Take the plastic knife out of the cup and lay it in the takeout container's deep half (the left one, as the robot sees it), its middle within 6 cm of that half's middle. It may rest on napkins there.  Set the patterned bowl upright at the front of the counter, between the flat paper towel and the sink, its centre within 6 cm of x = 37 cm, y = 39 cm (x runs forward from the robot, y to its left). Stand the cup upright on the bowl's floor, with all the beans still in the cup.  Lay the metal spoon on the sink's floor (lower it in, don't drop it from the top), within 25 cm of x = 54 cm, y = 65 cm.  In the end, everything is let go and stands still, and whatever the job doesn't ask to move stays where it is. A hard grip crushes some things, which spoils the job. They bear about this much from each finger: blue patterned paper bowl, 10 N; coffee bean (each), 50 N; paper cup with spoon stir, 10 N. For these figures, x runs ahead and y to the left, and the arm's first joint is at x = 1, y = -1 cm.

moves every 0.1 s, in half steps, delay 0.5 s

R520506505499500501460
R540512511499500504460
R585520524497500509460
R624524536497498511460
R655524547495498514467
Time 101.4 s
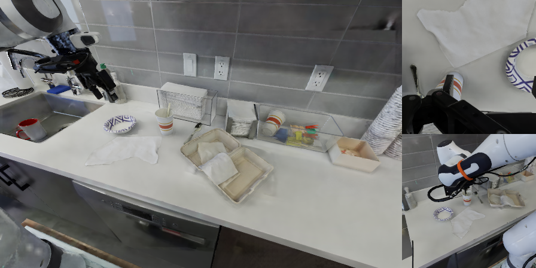C539 R416572387525597507413519546088e401476266

R668522554495496517477
R669520561495496517486
R667520564496496518500
R664520567495496520500
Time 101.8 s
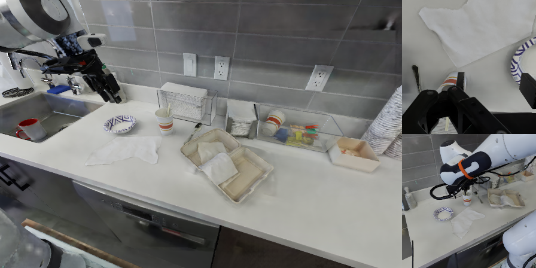C539 R424574388523597506413517547056e403476270

R662520568495496520500
R665520568495496520500
R665520565493496521500
R648528560493496518500
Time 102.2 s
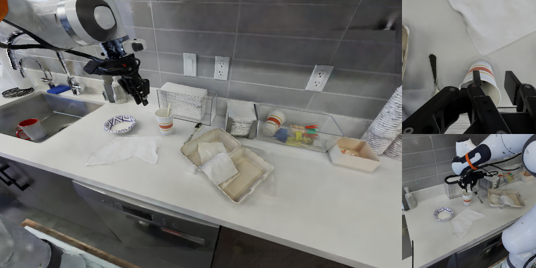C539 R447577393517598504413513547033e409476279

R632536556493496518500
R590570545495496514500
R556600534496496513500
R524622524497496509500
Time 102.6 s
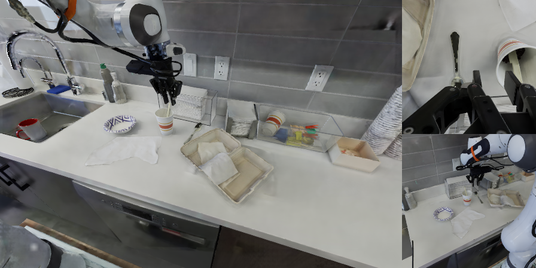C539 R476580401509600503412506547033e422480294

R510630518500496506500
R506628514
R503624508
R501602501
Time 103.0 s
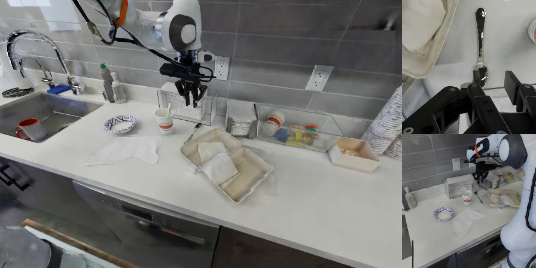C539 R492589406502600500412502547033e432487307

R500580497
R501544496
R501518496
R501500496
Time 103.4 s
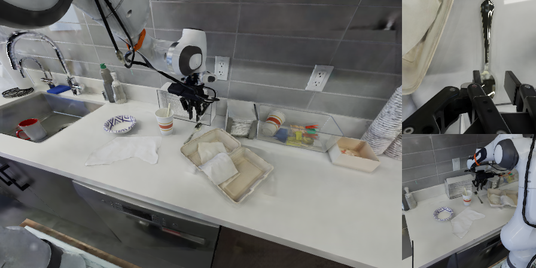C539 R494609409500600499411501546033e438493314

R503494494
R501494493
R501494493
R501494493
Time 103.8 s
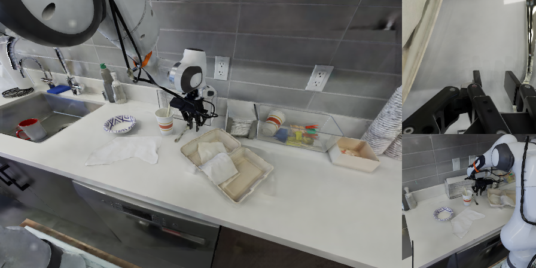C539 R494620409500600499411500546033e441497318

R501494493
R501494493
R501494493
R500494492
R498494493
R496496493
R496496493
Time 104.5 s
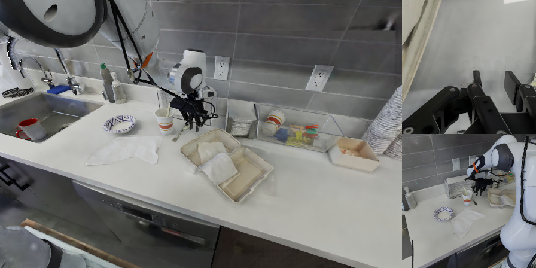C539 R494620409500600500411500545033e441498318

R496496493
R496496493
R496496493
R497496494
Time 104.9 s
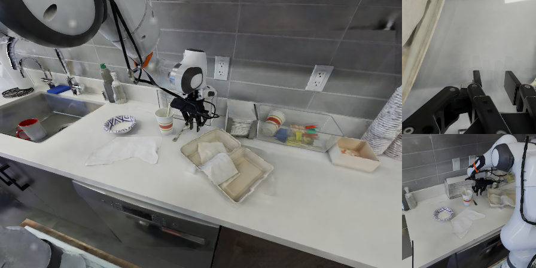C539 R494620409500600500411500545033e441498318

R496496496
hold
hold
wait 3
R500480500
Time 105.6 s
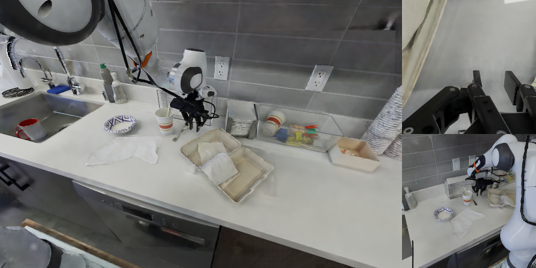C539 R494619408500600500411500545033e441497318

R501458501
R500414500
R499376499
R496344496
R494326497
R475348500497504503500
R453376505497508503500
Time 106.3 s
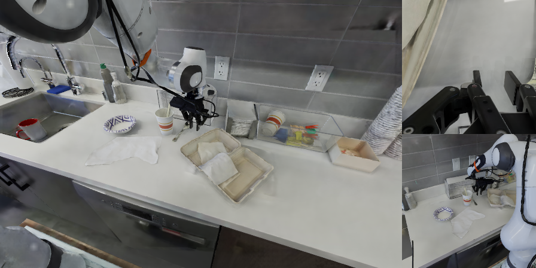C539 R494617409501600501411500545033e440496316

R410426510496516501500
R373464516494526503500
R342492517493532502500
R326504513493536502500
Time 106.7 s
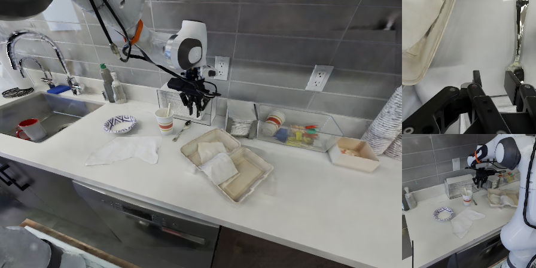C539 R494592408501600502411500545033e434489309

R323504507494536500500
R328500506497538497500
R332496504499538496500
R335496507499540496500
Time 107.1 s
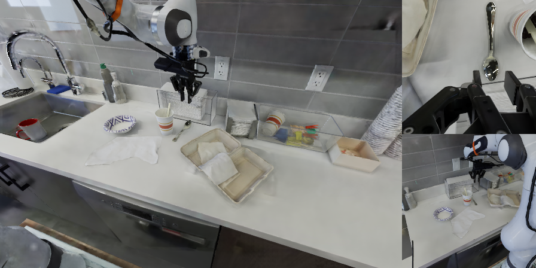C539 R482582410500600502413499550033e429485305

R336500508499540496500
R339502511500538494500
R346528512500538494500
R355550515500536494500
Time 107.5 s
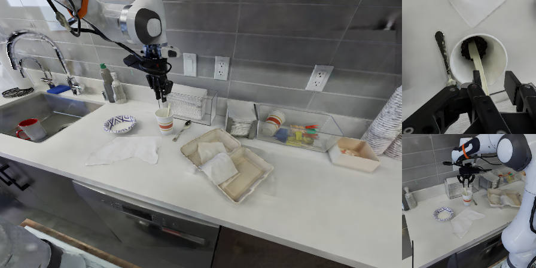C539 R454583413498600500422498562033e422482303

R376588513500532494500
R394618517498528493500
R424634518498524493500
R447640521497520494500
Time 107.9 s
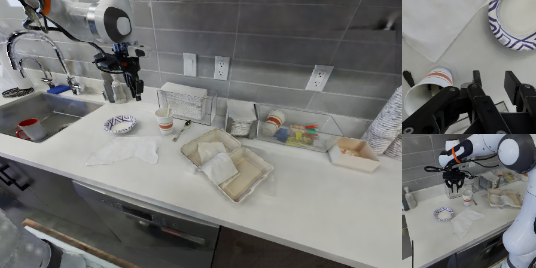C539 R423583415497600500435498576033e416481301

R472616520499514496500
R488592521500510494500
R497554520501508496500
R500526520501506496500
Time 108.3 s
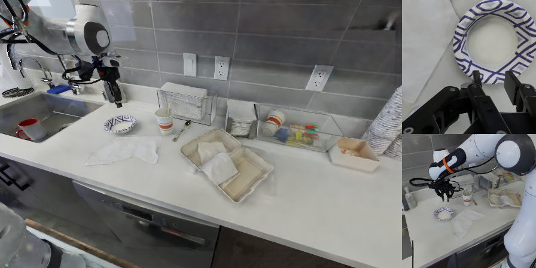C539 R404596415498600500445499583033e413482305

R502508516500504494500
R502500516501504493500
R503500514501504493500
R502500516500504494500
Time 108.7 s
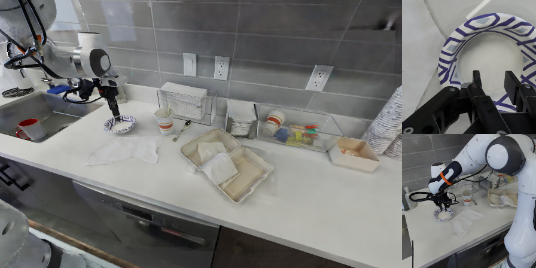C539 R400612415498600499448499585033e413486312

R502500516500506494500
R502500516500506494500
R502500516500506494500
R502500516500504494500
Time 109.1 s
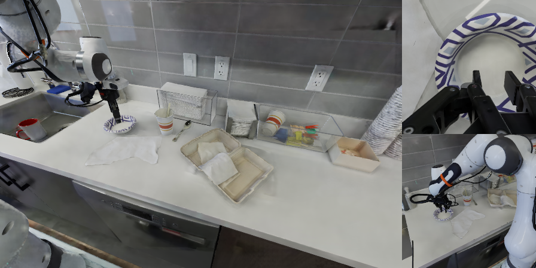C539 R400613415498600500448499585033e414487313

R502500516500504494500
R500500514
R500500514
R497500514
R497500514
R497520514
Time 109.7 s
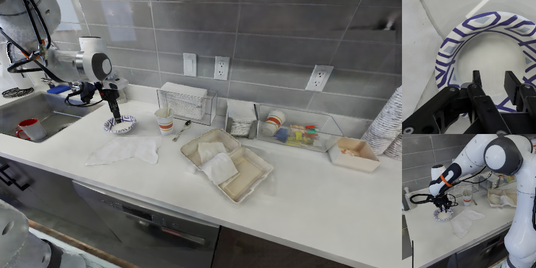C539 R400613415498600500448499586033e414487314

R497542514
R483558506
R469568498
R435554476
R407534458
R386514442
R376502433
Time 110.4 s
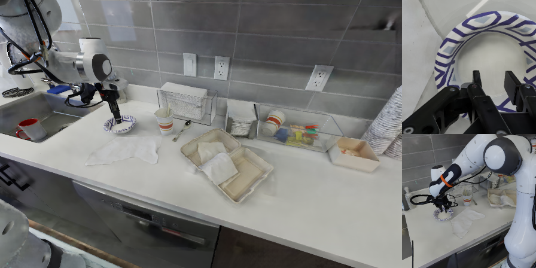C539 R400616416499600500449500586033e413488315

R377494426
R381490424504502496500
R386490423504504496500
R386490423504504496500
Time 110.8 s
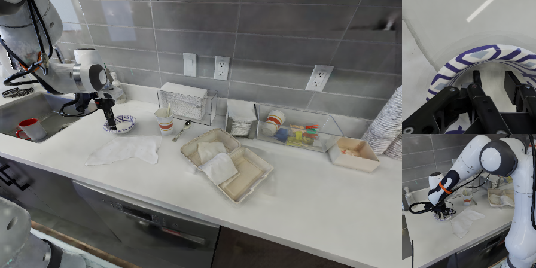C539 R388624411498600499449500586033e411489317

R387492424503504497500
R388492428
R410494443
R431494459503504497500
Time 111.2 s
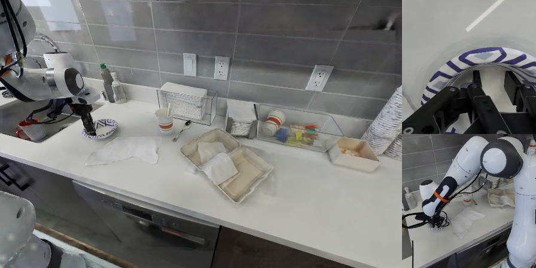C539 R368624400498600499448500586033e405487314

R463494478504504496500
R486494492503504497500
R499494501
R501494504
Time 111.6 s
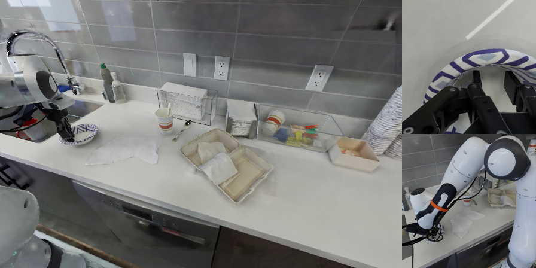C539 R350623388498600499448500586033e401485310

R501496504
R501496504
R501496504
R501496504
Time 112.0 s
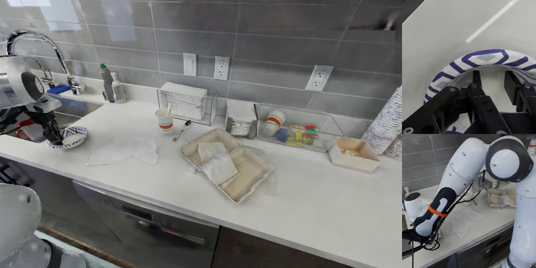C539 R345623385499600499448500586033e399485309

R501496504
R501496504
R500496503
R499496501
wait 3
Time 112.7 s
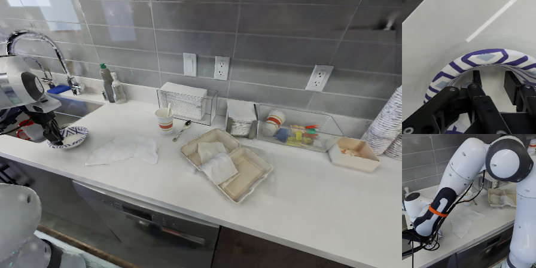C539 R346623385500600499449500586033e399485309

hold
hold
R503478500500500500511
R503456500500500500511
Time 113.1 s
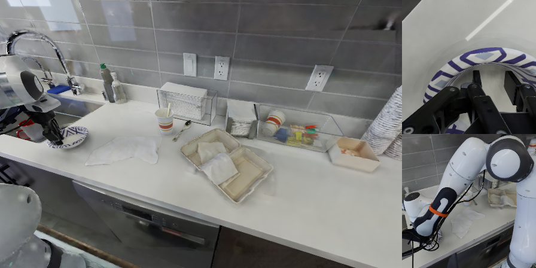C539 R345623386500600500450500586033e399485309

R520414503500496497509
R537378502501492496500
R577370510504482493500
R611376518507472493500
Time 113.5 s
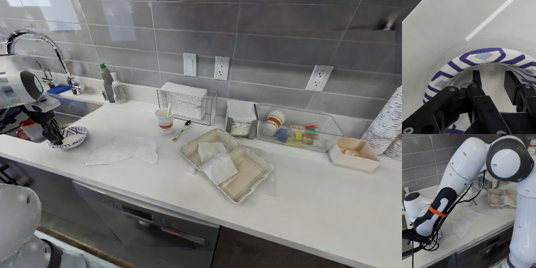C539 R345622386500600500450500586035e399484307

R643404522508464491500
R664432520507462490500
R671450518507460490500
R671456521508458489500
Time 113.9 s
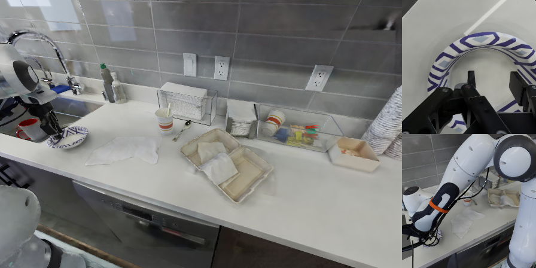C539 R349612388502600503449499586044e400482302

R667456526511456489500
R666454530514454488500
R666454533515454487500
R667454534515454487500
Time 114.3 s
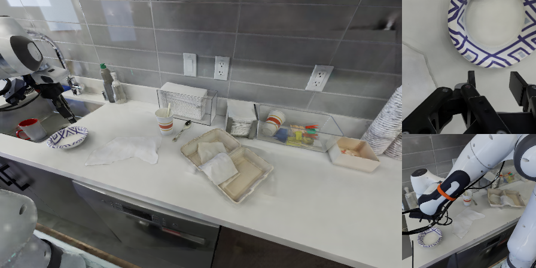C539 R373596394508599511435497576044e404477288

R667454534515454487500
R668458537517456486500
R668466540520462486500
R668474542521468484500
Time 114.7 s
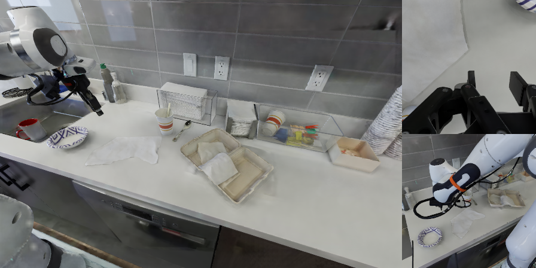C539 R400590399512598519422498562044e407476281

R668486545525478483500
R669496550528484483500
R647522556525488485500
R624542559520490488500
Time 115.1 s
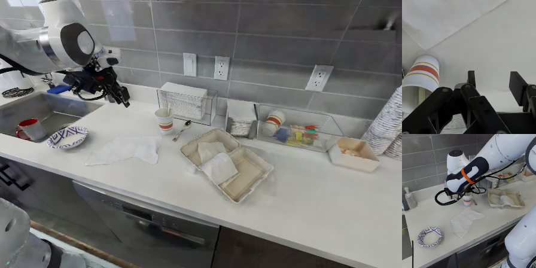C539 R423583404514595528413498549044e409475278

R583558555510492493500
R552562556504492496500
R531544549503494497500
R520526539
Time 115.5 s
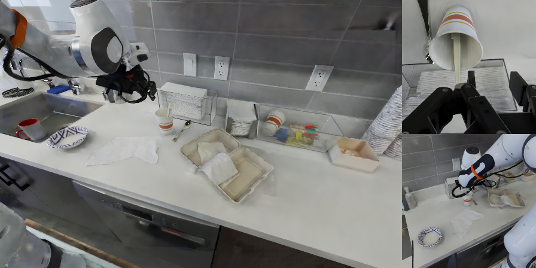C539 R452579411519587545409499541044e413476281

R517510531
R516502524
R514500520
R514502517
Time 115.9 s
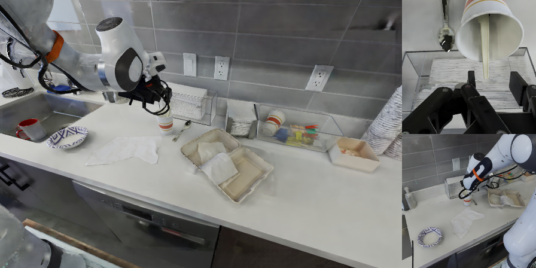C539 R460586415520585549408499539044e417477288

R513504515
R513504515
R513504515
R513504515
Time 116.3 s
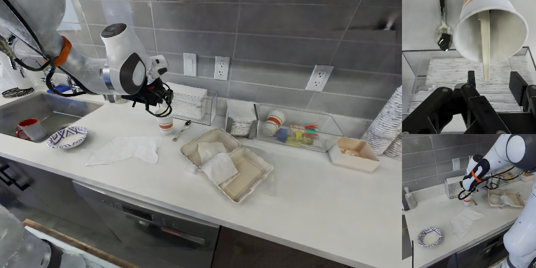C539 R461587417520584550408499539044e418478292

R513504515
R512504514
R509506511
R503504508
R499502507
R497500506
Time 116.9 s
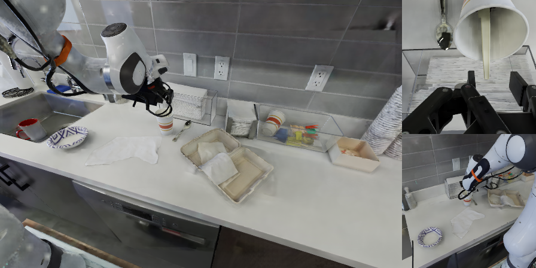C539 R462587418520584550408499539044e418478292

R497500503
hold
hold
hold
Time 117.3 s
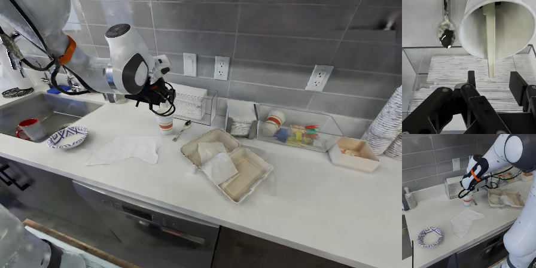C539 R463588419520584550408500538044e419479294

hold
hold
hold
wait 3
R503512508500498500500
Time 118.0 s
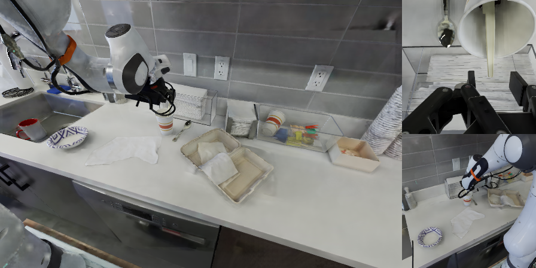C539 R463588419520584550407500538044e419479294

R504522515500494500500
R505532521
R505536527
R502534527
R502532527
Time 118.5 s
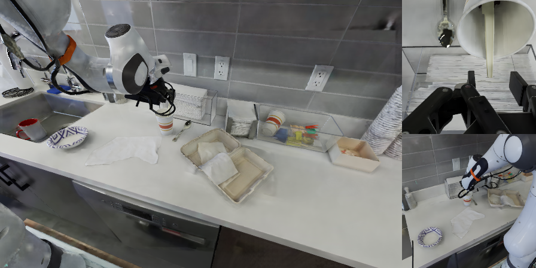C539 R463588419520584550407500537044e419479295

R500520520
R499510513
R497502509
R496498504
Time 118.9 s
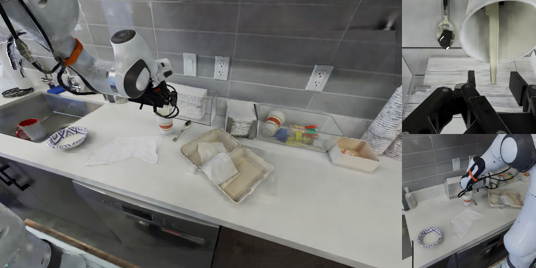C539 R464593421519584550406500535044e420480299

R494496503501498501460
R494498503501498501460
R496498501500498500460
R497498500500500500468
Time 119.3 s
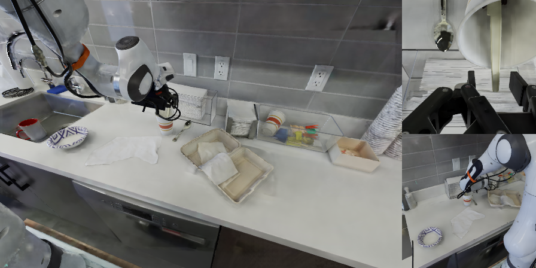C539 R465596423519584550406501535044e421482302

R500498500500500500478
R500498500500500500488
R500498500500500500493
R500498500500500500493
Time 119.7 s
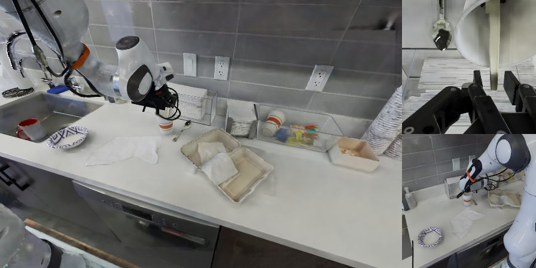C539 R464595424519584551406500535027e421482302

R500498500500500500493
hold
hold
hold
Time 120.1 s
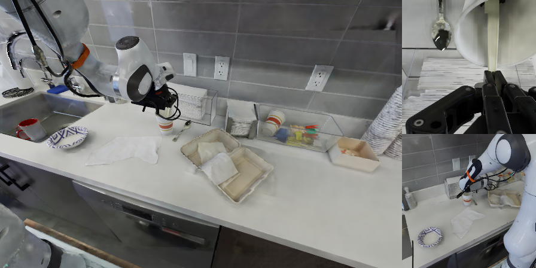C539 R464595424519584551406500535007e421482302

hold
R502480507
R504462515
R507430521497502503493
R507406524492502506493
R503378514483502509493
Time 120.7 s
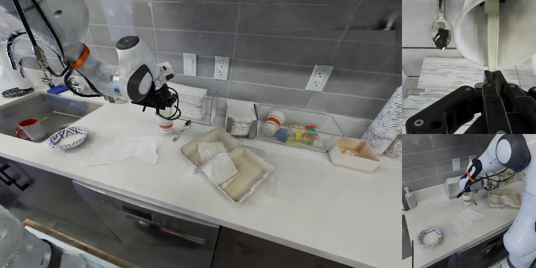C539 R464595424519584551406500534007e421482302

R499362504476502510493
R494376494479502510493
R493400493482502507493
R493446490487502507493
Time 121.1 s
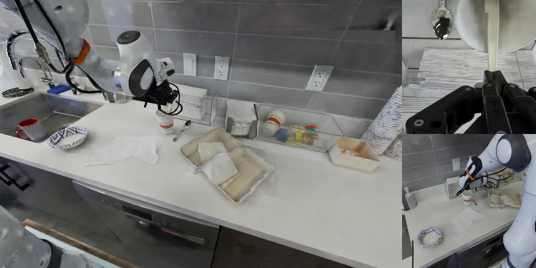C539 R466589428519584551406501534007e420481301

R491482492490502504493
R493504493493502504493
R490508493
R491508494
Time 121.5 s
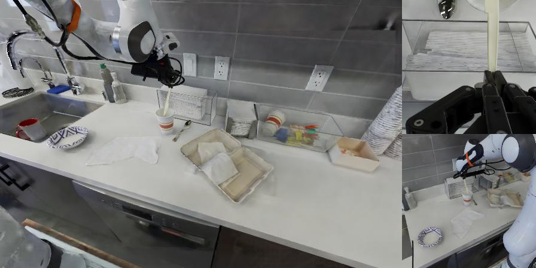C539 R467569429516589543406501534007e419479296

R491506497
R491506497
R491506497
R491506497
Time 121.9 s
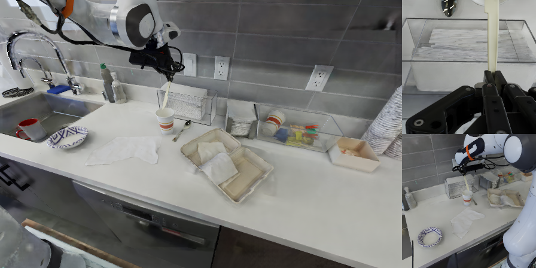C539 R467566429515590541406501534007e419479294

R491506497
R493504499
R494502500
hold
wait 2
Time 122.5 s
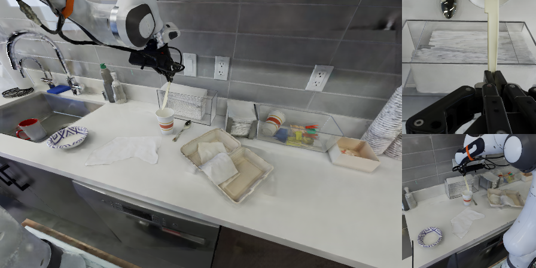C539 R466567428515591540406500534007e419479295

hold
R514500488494508506493
R529500475487518513493
R560502452476534522493
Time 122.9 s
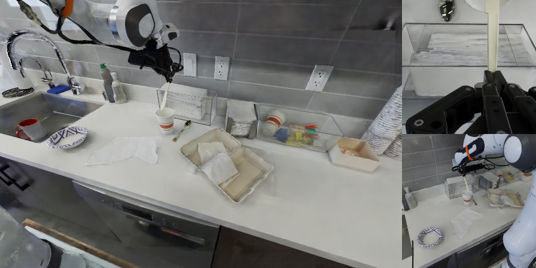C539 R466567428514591539406500535007e419479295

R587504436468548530493
R612518422464554535493
R625532417464556537493
R629554416469550534493
R627570417474544530493
R626580419476538527493
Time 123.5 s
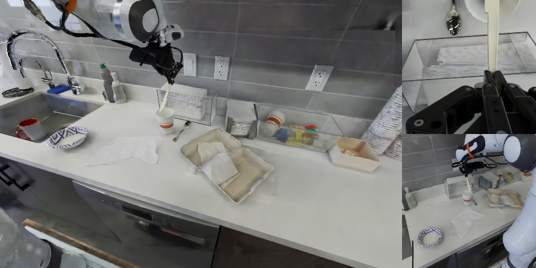C539 R470568422512595529411498545007e420479296

R622582420479536524493
R622580420481534526493
R622578420482534524493
R613580429483530523493
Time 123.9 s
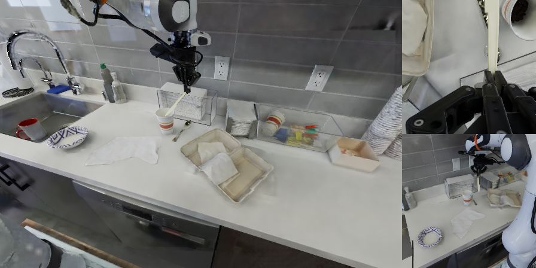C539 R489572406501600508427496568007e427482301

R604584439486528520493
R572598466492518514493
R544612489496510510493
R517606508500504506493
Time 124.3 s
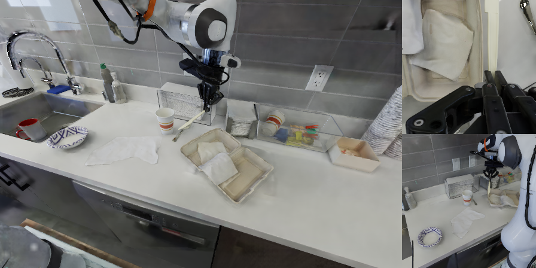C539 R511586388488599494444499583007e438490308

R506594520
R505574521
R503556520508498500493
R502532518508498500493
